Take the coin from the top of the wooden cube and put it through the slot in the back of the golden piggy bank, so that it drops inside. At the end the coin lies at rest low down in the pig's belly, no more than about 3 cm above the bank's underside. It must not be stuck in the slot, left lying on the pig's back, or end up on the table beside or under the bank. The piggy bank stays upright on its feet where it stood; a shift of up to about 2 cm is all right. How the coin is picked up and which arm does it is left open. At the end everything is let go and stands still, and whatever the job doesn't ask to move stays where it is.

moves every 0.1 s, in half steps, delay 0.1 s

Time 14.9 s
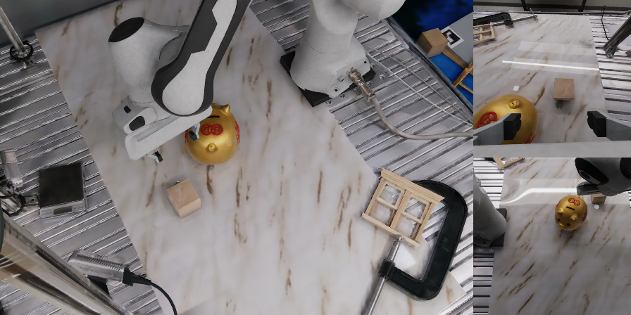C564 R475708353522593472419502441079e538579406

R479494517524510522500
R479496517524510522500
R477496518524510522500
R478494515524510522500
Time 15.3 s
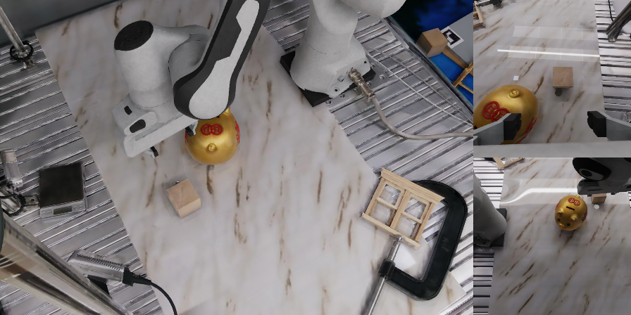C564 R473707355513598485417503444079e540578407

R479494512524510522500
R479494512524510522500
R484494508518508518500
R487496502509506514500
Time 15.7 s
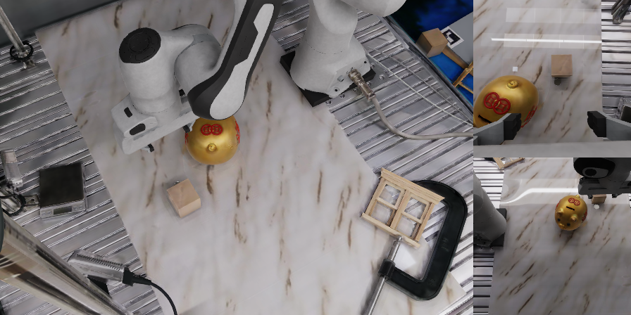C564 R471707358505600497415503447079e541578406

R490496498503504512500
R490496498502502508500
R490496498502502508500
R492498497502502508500
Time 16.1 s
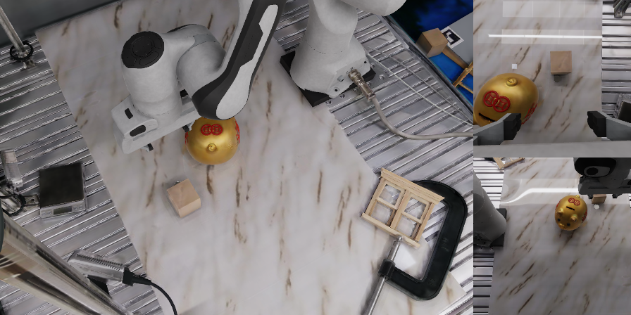C564 R470707358503600500415503448079e541578406

R494498496499502507500
hold
hold
hold
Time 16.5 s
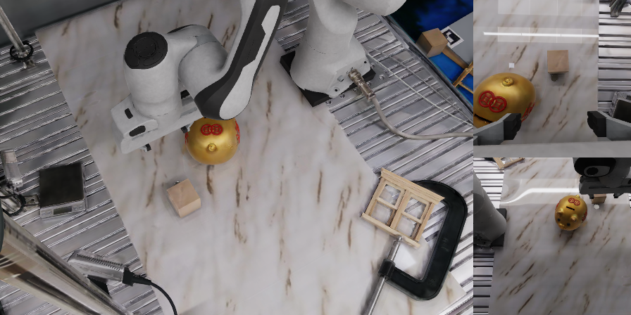C564 R470707358500600500414500449079e541578406

hold
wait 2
R484508485488492493500
R467518469475486485500
R454536455465480479500
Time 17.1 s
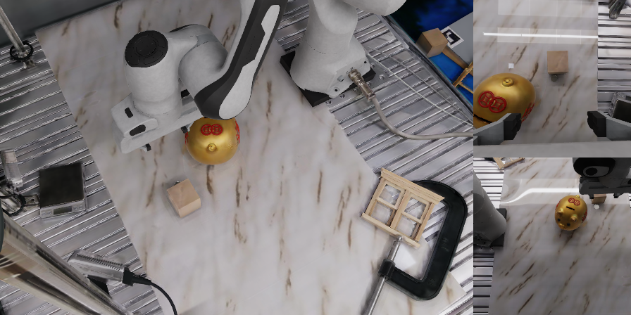C564 R470707357501600497415500448079e540578406

R444554447464476475500
R448576443465472473500
R455590438465472468500
R464598435461472465500
